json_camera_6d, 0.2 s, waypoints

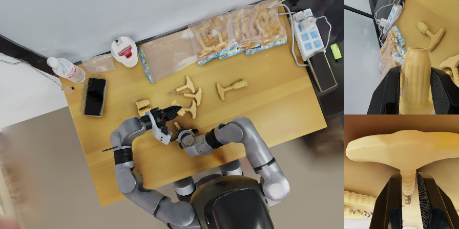R 30 58 964, -24 -30 92, -84 54 -4, 12. L 22 -9 785, 87 -34 37, -15 53 84, 24. Camera 978, 1 -4 -100
{"right": {"position": [0.030, 0.058, 0.964], "rotation": [0.488, 0.782, 0.388, -0.838, 0.544, -0.043], "gripper": 0.012}, "left": {"position": [0.022, -0.009, 0.785], "rotation": [0.476, 0.780, -0.407, -0.151, 0.528, 0.836], "gripper": 0.024}}

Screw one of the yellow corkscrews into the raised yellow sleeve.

{"right": {"position": [0.035, 0.057, 0.967], "rotation": [0.489, 0.787, 0.375, -0.843, 0.537, -0.029], "gripper": 0.000}, "left": {"position": [0.022, -0.010, 0.785], "rotation": [0.476, 0.780, -0.406, -0.151, 0.528, 0.836], "gripper": 0.000}}
